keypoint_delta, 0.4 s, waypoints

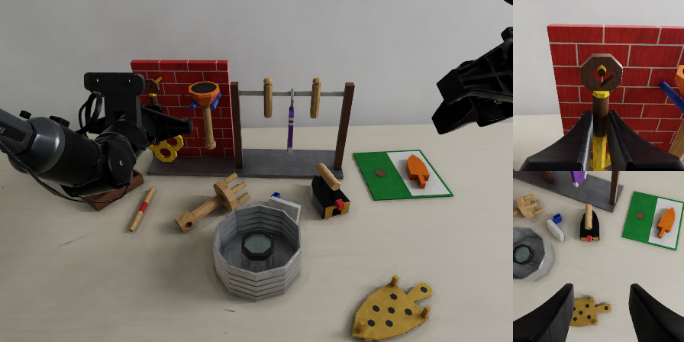R 209 180 312, -20 84 51, 95 3 31, 45. L -186 294 544, 5 18 98, 100 0 -5, 11. Camera 452, -1 62 78, 100 2 0

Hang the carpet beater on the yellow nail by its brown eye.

R500500500495500499504500501 L500500504490500500513499499
